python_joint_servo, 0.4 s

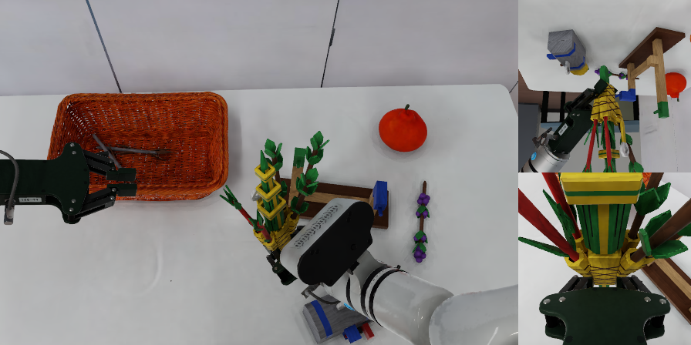R joints 68 80 -7 115 167 50 -70, 357 -40 141, 55 46 -69, 68 -73 6, 24. L joints -61 -68 35 -47 124 90 -220, 377 140 282, 15 -94 -31, 99 16 1, 13. Camera 110 -6 764, 50 -1 -87, -2 -100 0
right.servo_j([1.178, 1.395, -0.125, 2.001, 2.921, 0.877, -1.230])
right.gripper.move(0.024)
left.servo_j([-1.071, -1.189, 0.603, -0.816, 2.159, 1.569, -3.831])
left.gripper.move(0.013)

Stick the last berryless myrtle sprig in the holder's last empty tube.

right.servo_j([1.027, 1.636, 0.085, 1.961, 3.106, 1.224, -1.368])
right.gripper.move(0.000)
